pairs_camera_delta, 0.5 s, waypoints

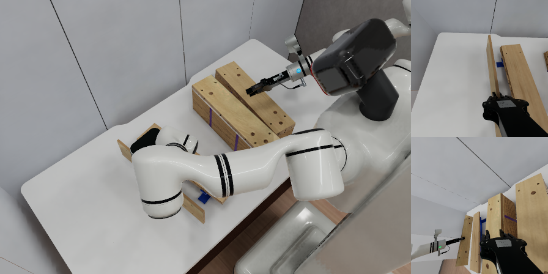R 159 -156 1116, -87 38 31, 35 5 94, 35. L -130 135 1010, -23 37 90, 66 -62 42, 8. Camera 1032, 0 -57 -82

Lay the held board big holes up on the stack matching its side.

R: position x=-15 y=-30 z=-62 rotation rx=+21.5 ry=-16.8 rz=-19.6 grip=+1 | L: position x=+48 y=-98 z=-54 rotation rx=+0.7 ry=+16.4 rz=+24.7 grip=-8
